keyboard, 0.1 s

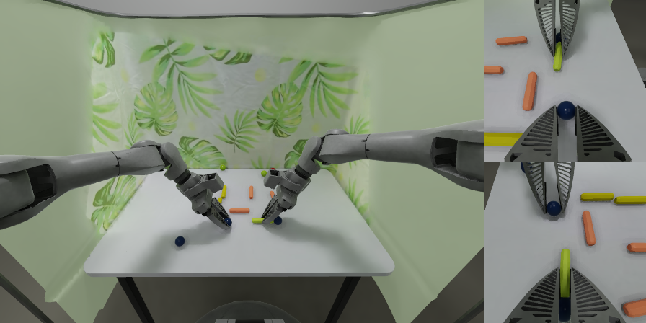R 90 572 544, -44 90 2, 5 0 100, 17. L -62 571 526, 53 85 1, 0 1 -100, 33. Base. Camera 596, 0 50 86, 100 0 0

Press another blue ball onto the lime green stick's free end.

R> r1 x17 L> x33
